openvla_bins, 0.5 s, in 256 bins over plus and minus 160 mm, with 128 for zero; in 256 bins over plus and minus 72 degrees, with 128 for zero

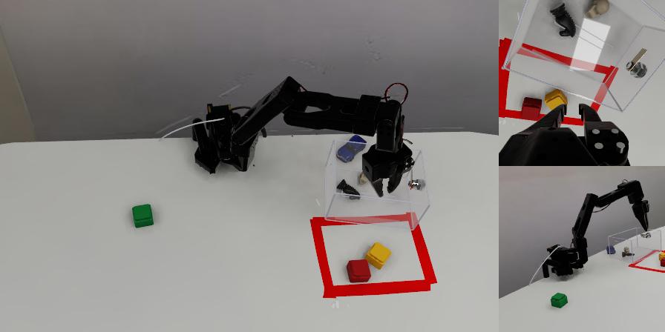R 226 34 764, 17 67 72, 91 -39 15, 12. Camera 730, 6 -60 -79

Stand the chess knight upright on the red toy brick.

101 125 187 140 74 115 75
